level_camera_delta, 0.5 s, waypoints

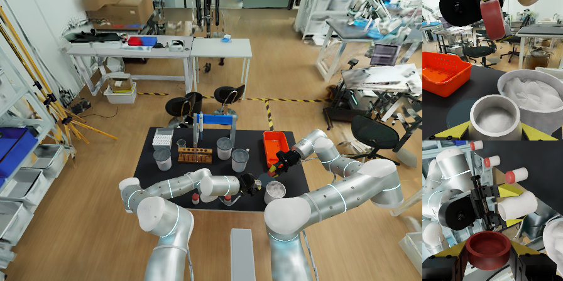R 348 1032 678, -80 25 -54, 38 92 -13, 42. L 271 1120 650, 80 51 32, 36 1 -93, 41. Camera 1269, 0 75 67, 100 0 0

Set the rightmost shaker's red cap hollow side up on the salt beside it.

R520526475598498518483 L502540478499485499485
